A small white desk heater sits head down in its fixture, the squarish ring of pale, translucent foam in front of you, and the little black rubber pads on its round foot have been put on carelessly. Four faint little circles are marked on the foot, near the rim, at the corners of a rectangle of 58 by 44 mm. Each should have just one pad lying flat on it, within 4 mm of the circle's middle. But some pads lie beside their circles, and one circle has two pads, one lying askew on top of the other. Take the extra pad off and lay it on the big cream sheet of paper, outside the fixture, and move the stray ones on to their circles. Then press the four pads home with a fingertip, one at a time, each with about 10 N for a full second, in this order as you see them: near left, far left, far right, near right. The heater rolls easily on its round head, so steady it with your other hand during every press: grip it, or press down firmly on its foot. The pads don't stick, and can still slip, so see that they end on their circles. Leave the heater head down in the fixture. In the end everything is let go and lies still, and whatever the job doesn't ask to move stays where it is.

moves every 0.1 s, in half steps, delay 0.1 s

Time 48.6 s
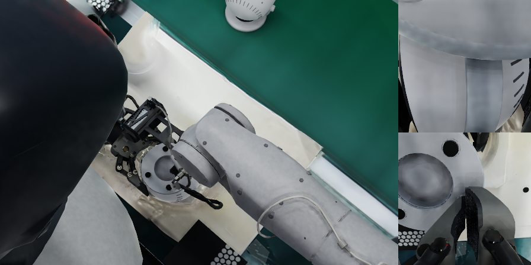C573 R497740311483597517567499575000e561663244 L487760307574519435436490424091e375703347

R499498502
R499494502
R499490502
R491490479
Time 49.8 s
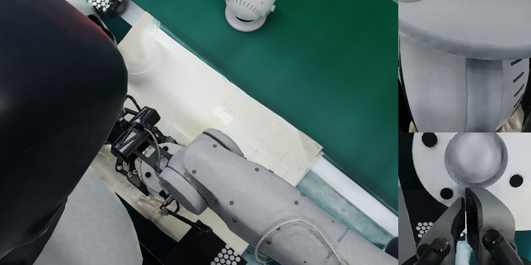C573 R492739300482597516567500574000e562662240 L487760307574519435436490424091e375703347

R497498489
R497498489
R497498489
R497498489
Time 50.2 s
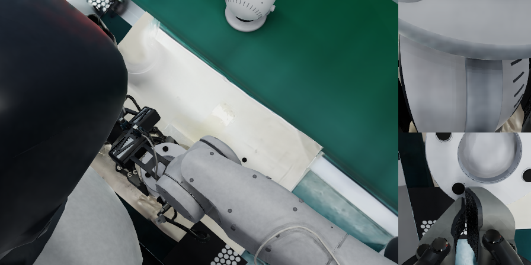C573 R491739297482597516567500574000e563662239 L487760307574519435436490424091e375703347

R497498494
hold
hold
hold
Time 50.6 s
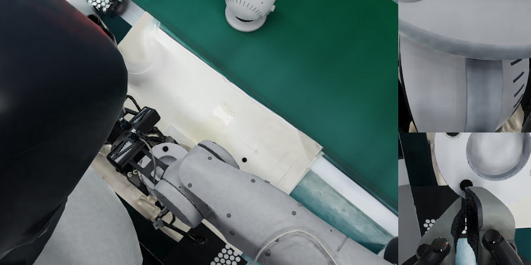C573 R491738296482597516567500574000e563662239 L487760307574519435436490424091e375703347

hold
R496502507
R492504511
R489506512
R488504509
R493504505
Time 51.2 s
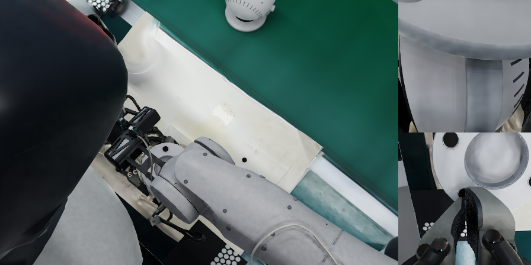C573 R490739298483597516567499574000e562663241 L487760307574519435436490424091e375703347

R496506503
R499508502
R500508500
R499508497
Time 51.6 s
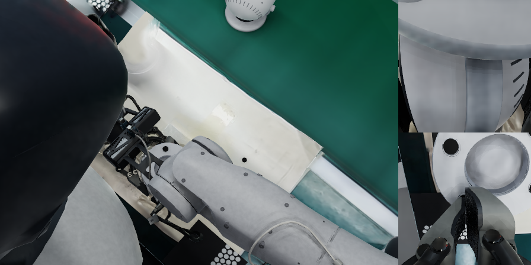C573 R489740299483597517567499574000e562663242 L487760307574519435436490424091e375703347

R501508494
R501506494
R501506494
R500506496
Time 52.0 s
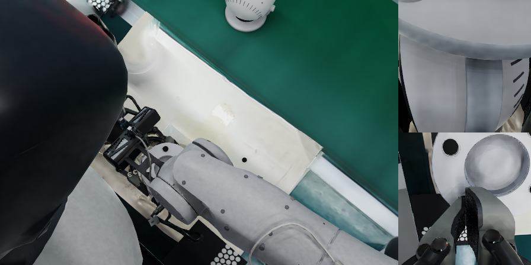C573 R489740298483597517567499574000e562664241 L487760307574519435436490424091e375703347

R500506496
R500506496
R500506496
R500506496
R500506496
R500506496
R500506496
R500506496
R500506496
R500506496
R500506496
R500506496
R499504497
R499502502
R499500502
R499498502
R499494502
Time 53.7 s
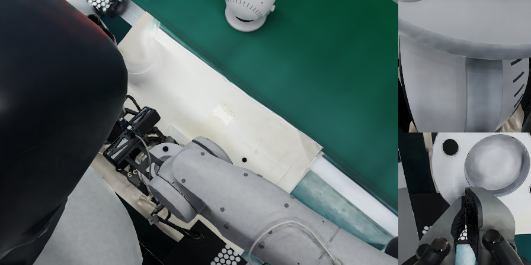C573 R489740298483597516567499574000e562663242 L487760307574519435436490424091e375703347

R498492504
R496466516500498500530 L500500500500500500530
R494444528500498500530 L500500500500500500530
R494448531503500499523 L500500500500500500523
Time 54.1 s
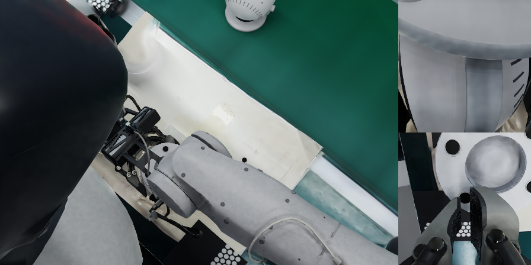C573 R489736300483597515566500575015e562662243 L487760307574519435436490424106e375703347

R493454537502500501536 L500500500500500500506
R489450544502500501531
R492458544503500499520
R493480521 L492498507
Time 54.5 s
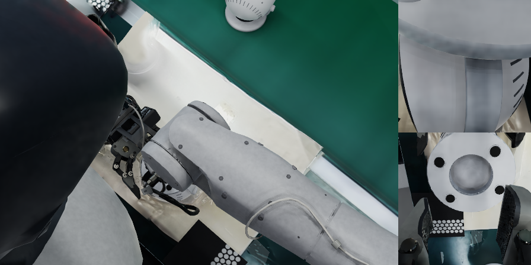C573 R487727307483597516567500575056e560658248 L487760307574519435436490424119e375703347

R497494505e497476505 L486496513
Re499474502 L472484526
L463472534
L474480527
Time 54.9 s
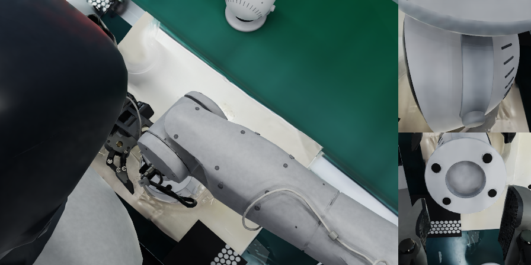C573 R487725309483597516566499575058e559654250 L483758310574519435436490424119e373700348

L480478519
L482470515
L482470520
Re498482499 L485474515e490472515
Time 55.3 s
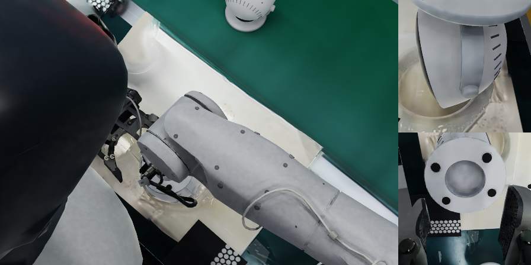C573 R487725309483597516566499575058e559654250 L479754314574519435436490424120e368695350

Re498480499 L489478512e492476514
L492484510
L494486506
L495486504
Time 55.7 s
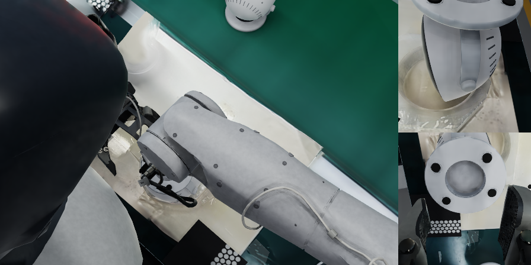C573 R487725309483597516566499575058e559652250 L477750317574519435436490424120e366691352

L495486504
L497486505
L496486507
L499488506
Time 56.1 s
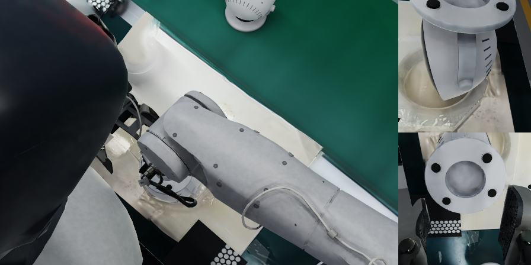C573 R487725309483597516566499575058e559652250 L475748317574519435436490424120e365689352

L500492504
L502496501
hold
hold
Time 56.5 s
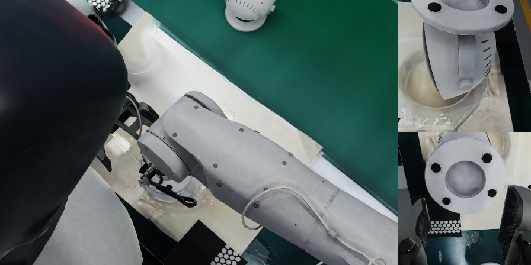C573 R487725309483597516566499575058e559652250 L475748317574519435436490424120e365688352

hold
hold
hold
hold
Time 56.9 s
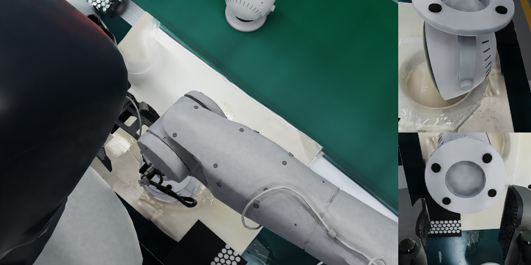C573 R487725309483597516566499575058e559652250 L475747318574519435436490424120e365688352

hold
hold
hold
hold
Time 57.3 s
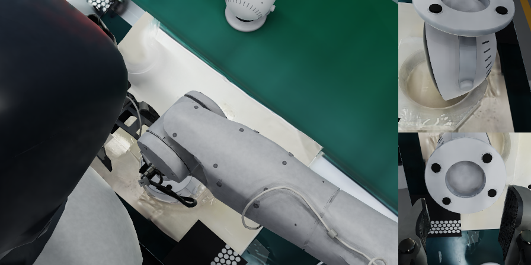C573 R487725309483597516566499575058e559652250 L475747318574519435436490424120e365688352

hold
hold
hold
hold
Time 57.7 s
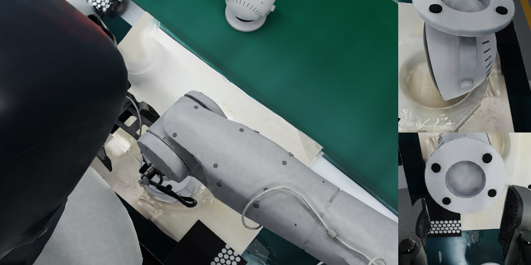C573 R487725309483597516566499575058e559652250 L475747318574519435436490424120e365688352

done
